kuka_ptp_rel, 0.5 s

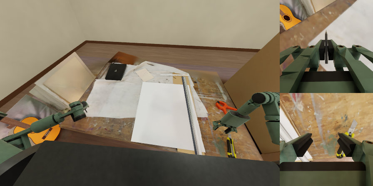R joints 100 -61 -71 -99 41 123 23, 394 -527 66, -12 3 -99, -27 -96 0, 62. L joints 82 66 -54 -109 3 99 -99, 507 563 57, 39 42 -82, 73 -68 -1, 6. Torso joints 629. Base. Head 5 50. Camera 104 4 778, 65 8 -76, 9 -100 -3

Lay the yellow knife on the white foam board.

R: PTP_REL {A1 -17.70, A2 0.05, A3 10.26, A4 -4.10, A5 4.32, A6 -5.08, A7 -3.96}
R: GRIP(64.3)
L: GRIP(1.4)
SET_base({forward 0.0, left 0.0, turn_left -0.20})
